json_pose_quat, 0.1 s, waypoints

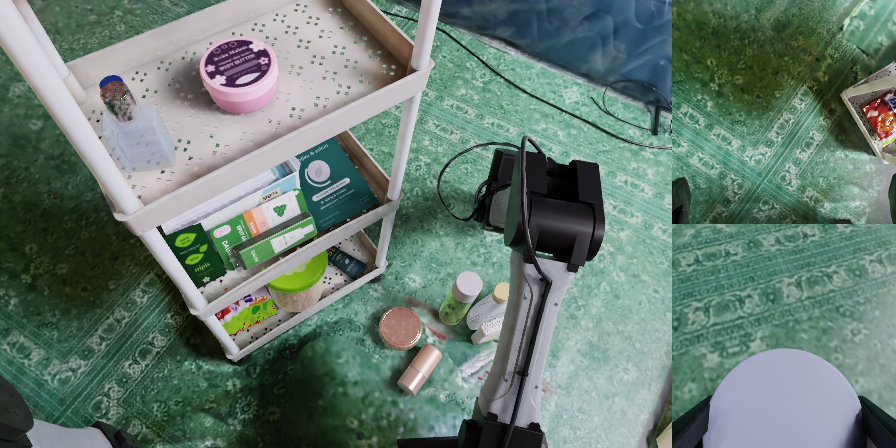R 496 -454 96, 48 -65 -58, -81 -58 -1, 65. L 269 395 489, 46 -1 -89, 2 -100 2, 98. Camera -35 -34 945, 49 -2 -87, -4 -100 0
{"right": {"position": [0.496, -0.454, 0.096], "rotation": [0.203, 0.791, -0.408, 0.408], "gripper": 0.065}, "left": {"position": [0.269, 0.395, 0.489], "rotation": [0.007, 0.972, 0.010, 0.236], "gripper": 0.098}}

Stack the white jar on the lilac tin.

{"right": {"position": [0.478, -0.445, 0.065], "rotation": [0.208, 0.812, -0.396, 0.375], "gripper": 0.060}, "left": {"position": [0.270, 0.395, 0.489]}}
